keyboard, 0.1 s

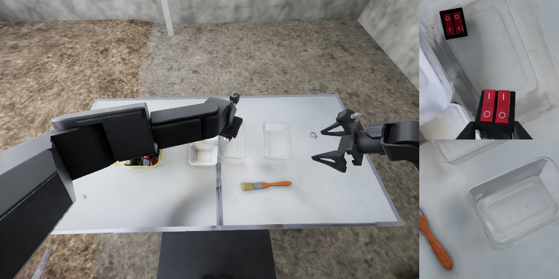R 327 445 234, -54 77 34, 53 1 85, 99. L 57 510 314, 20 97 15, 89 -11 -44, 25. Base. Camera 640, -1 87 49, 100 1 0

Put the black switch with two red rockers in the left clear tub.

R> x1 L> d6 f3 w1 e1 x4
